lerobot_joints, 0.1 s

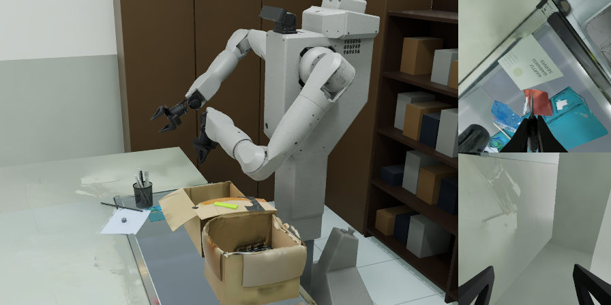R joints -39 -96 76 117 -1 -23 -9, 505 -493 286, 87 -2 -49, 49 0 87, 71. L joints 41 3 -79 -95 -52 43 87, 350 -272 168, 10 -18 -98, -75 63 -19, 9. Camera 988 1747 974, -33 -88 -34, -93 36 0
{"right_j1.pos": -38.9, "right_j2.pos": -95.6, "right_j3.pos": 75.8, "right_j4.pos": 117.2, "right_j5.pos": -1.3, "right_j6.pos": -22.9, "right_j7.pos": -8.7, "right_grip.pos": 79, "left_j1.pos": 40.5, "left_j2.pos": 3.2, "left_j3.pos": -79.0, "left_j4.pos": -94.7, "left_j5.pos": -52.3, "left_j6.pos": 43.1, "left_j7.pos": 86.9, "left_grip.pos": 10}

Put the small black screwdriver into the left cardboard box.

{"right_j1.pos": -38.9, "right_j2.pos": -95.6, "right_j3.pos": 75.8, "right_j4.pos": 117.2, "right_j5.pos": -1.3, "right_j6.pos": -22.9, "right_j7.pos": -8.7, "right_grip.pos": 80, "left_j1.pos": 41.2, "left_j2.pos": 11.3, "left_j3.pos": -75.5, "left_j4.pos": -105.5, "left_j5.pos": -51.2, "left_j6.pos": 41.5, "left_j7.pos": 87.0, "left_grip.pos": 1}
